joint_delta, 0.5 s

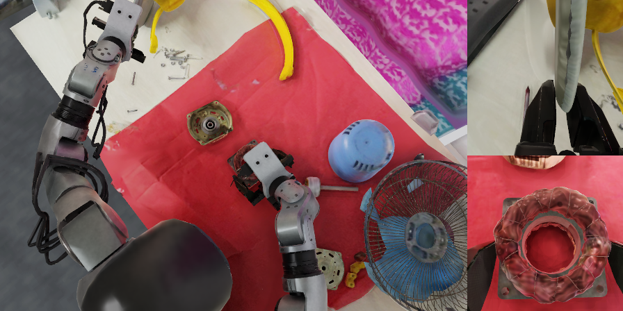R joints -63 -11 46 17 10 41 46, 277 97 30, 5 69 -72, 100 -8 -1, 81. L joints -15 60 28 12 -41 53 3, 279 469 90, 64 47 -61, 43 -87 -23, 9. Camera 123 -13 949, 15 16 -98, 74 -67 0

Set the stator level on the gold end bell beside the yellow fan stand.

R498500500504500495505449 L502503503503500502503531
